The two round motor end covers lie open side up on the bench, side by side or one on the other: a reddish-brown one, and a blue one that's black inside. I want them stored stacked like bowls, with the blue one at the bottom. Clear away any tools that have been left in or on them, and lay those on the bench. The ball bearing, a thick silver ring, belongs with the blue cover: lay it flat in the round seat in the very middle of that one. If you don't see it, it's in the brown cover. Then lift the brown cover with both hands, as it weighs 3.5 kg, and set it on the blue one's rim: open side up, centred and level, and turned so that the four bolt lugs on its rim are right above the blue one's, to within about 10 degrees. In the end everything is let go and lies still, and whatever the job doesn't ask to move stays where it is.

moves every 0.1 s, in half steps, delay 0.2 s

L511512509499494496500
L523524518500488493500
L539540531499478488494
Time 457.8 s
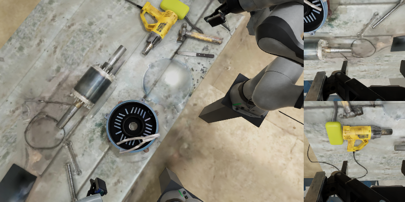C581 R559687363461588528442500418088e674646266 L449688204459588526443498418088e581646132

L552552542498472484494
L558556547499468481490
L559558546499468481500
L557558546499466481492
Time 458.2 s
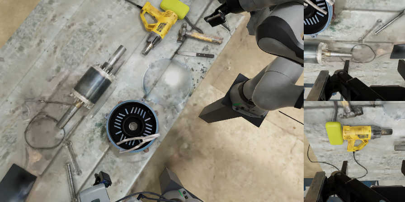C581 R559687363461588528442500418088e674646266 L454694208462590522451500413082e582646133

L555558544499466481500
L554560545499466481493
L552560546501466480500
L553560548499466478493
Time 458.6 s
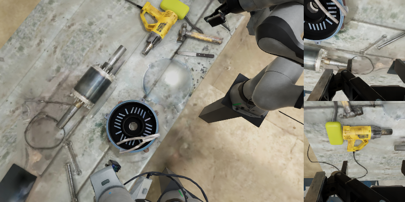C581 R559687363461588528442500418088e674646266 L463702215466593515465503406074e583645136

L555560547499466478500
L556560549499468478492
L557560550499468478500
L558560552499468478493
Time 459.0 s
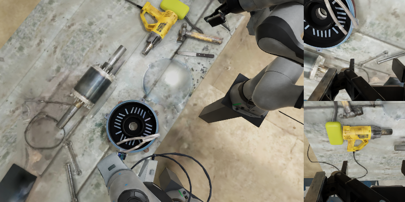C581 R559687363461588528442500418088e674646266 L471711221472596510481504402067e583643140

L561560555499468478500
L564558556499468478493
L563556558499468478500
L561554560499468478492
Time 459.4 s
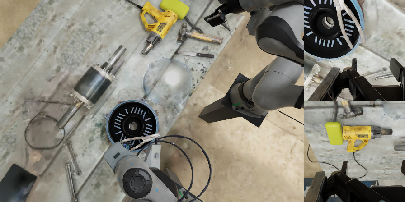C581 R559687363461588528442500418088e674646266 L479720227479598505497504400060e580639144

L561554562499468478500
L559556563501468477493
L555556561502470479500
L540542550501476484500
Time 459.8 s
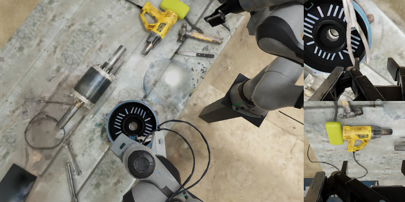C581 R559687363461588528442500418088e674646266 L487729233487599501513503401052e577635149

L533538543502480486500
L528534539501482487500
L525532536502484489500
L523530533503486490500e475482534
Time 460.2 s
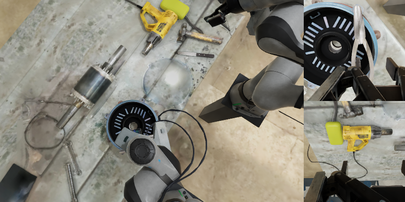C581 R559687363461588528442500418088e674646266 L493736238494600499524501403048e572631153

L516522530503488493500e484488529
L509518523503490493500
L504516519502492496500
L501516519502492496500
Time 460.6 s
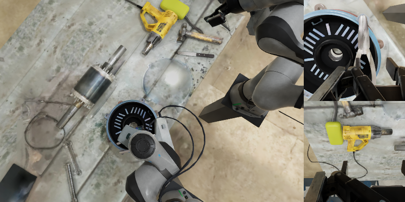C581 R559687363461588528442500418088e674646266 L497740241498600499528500404048e569629156

L503520518502492496500
L503522518502492496500
L503522518502494496500
L502516513502494496500
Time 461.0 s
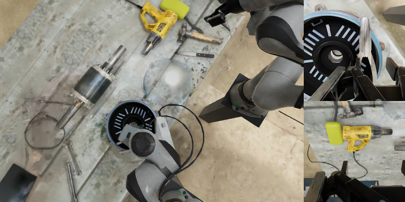C581 R559687363461588528442500418088e674646266 L497742242498600499530499405048e568629158

L501510512502494496500
L501506512503494498500
L499504513503494498500
L499502513503494498500
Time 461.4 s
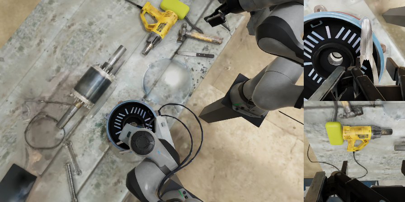C581 R559687363461588528442500418088e674646266 L498744242499600498530499405048e566628159

L500502510503494498500
L500502510503494498500
L500502510503496498500
L500502510503496498500
L500502510503496498500
L500502510503496498500
L500502510503496498500
L499504508
L499504506
L499502506
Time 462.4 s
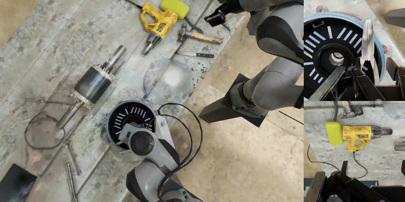C581 R559687363461588528442500418088e674646266 L498744243500600500531500405048e566628159

L501502504
L501500504
L501500504
L501498504
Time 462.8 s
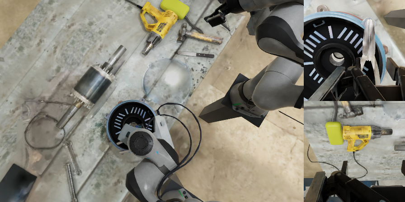C581 R559687363461588528442500418088e674646266 L497745243500600500532500405048e566627160

L501498504
L501498504
L501498504
L501498504
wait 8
L502514499
L500528500
L500528500
L499534498500498500495
L498534494500498500495
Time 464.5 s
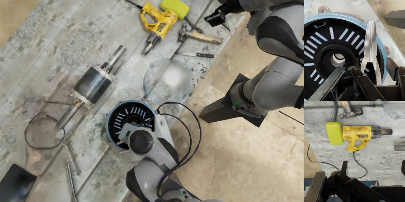C581 R559687363461588528442500418088e674646266 L498746244500600500532500405048e565627161

L497528492
L497526492
L497524492
L497524492
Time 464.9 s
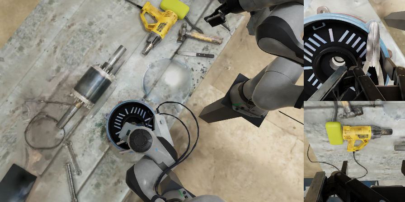C581 R559687363461588528442500418088e674646266 L498749245501600500533499405043e562626164

L496524491
L498526490
L498522490
L498518490
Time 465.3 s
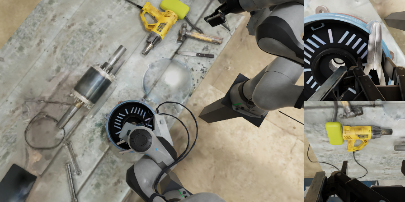C581 R559687363461588528442500418088e674646266 L498752245501600500533499406043e560625165

L496512491
L496508491
L496506491
L496506491
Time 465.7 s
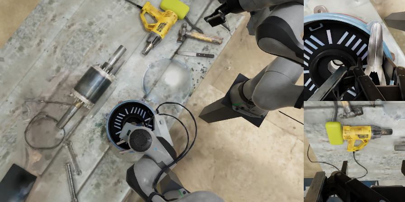C581 R559687363461588528442500418088e674646266 L498754245502600500533499406043e559624166

L496506491
L496506491
L496506491
L496506491
L499506491
L500504493
L499502496
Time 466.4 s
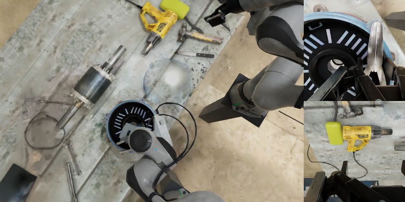C581 R559687363461588528442500418088e674646266 L498754245501600500533499406044e559624166

L499502496
L499502496
L501502494e513504498
L501502494e513504498
L501502494
L501502494
L500502493
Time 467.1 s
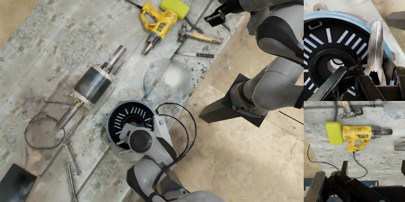C581 R559687363461588528442500418088e674646266 L497754245501600500533500406044e559624166

L500502493
L501500492500502503483
L501500492500502503483
L501500492500502503475
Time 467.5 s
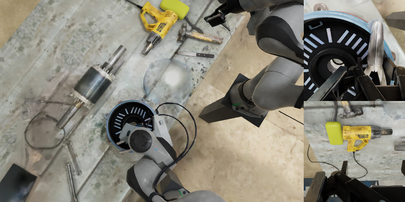C581 R559687363461588528442500418088e674646266 L497754245501600500534500406043e559624167

L500498490500502503490
L499496491500502503474
L499494491501502502475
L499494491501502502475
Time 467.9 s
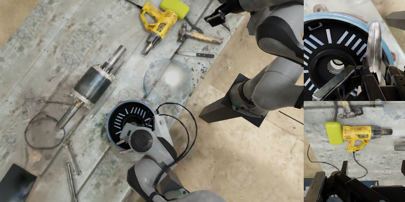C581 R559687363461588528442500418088e674646266 L498754245501600500533500406025e559624167

L499494491501502502476
L499480491
L499464491
L499444491e557524467
L499422491e569530456
L497412495
L494408499502504506490
